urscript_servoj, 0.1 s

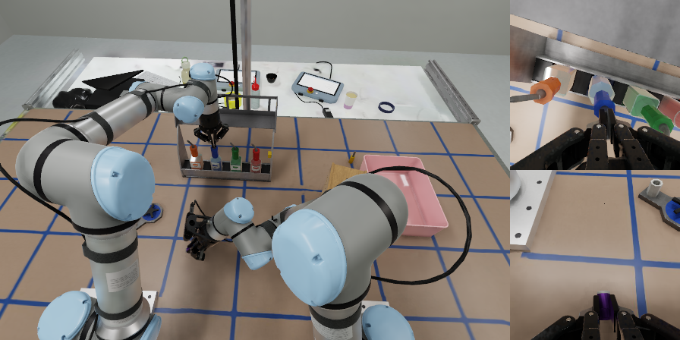R joints 129 -67 129 -175 -63 309, 255 160 48, -4 57 -82, 100 8 0, 16. L joints -101 -116 -81 -73 90 -27, 625 116 189, 0 0 -100, 27 -96 1, 7. Camera -110 -63 949, 63 1 -78, 4 -100 1
servoj([2.2450, -1.1607, 2.2506, -3.0483, -1.0943, 5.3963]) # right
rq_move(210) # right
servoj([-1.7656, -2.0164, -1.4073, -1.2784, 1.5695, -0.4796]) # left
rq_move(236) # left

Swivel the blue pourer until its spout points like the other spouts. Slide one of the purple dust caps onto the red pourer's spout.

servoj([2.2449, -1.1623, 2.2489, -3.0470, -1.0941, 5.3964]) # right
rq_move(255) # right
servoj([-1.7683, -2.0165, -1.4096, -1.2769, 1.5795, -0.1957]) # left
rq_move(254) # left
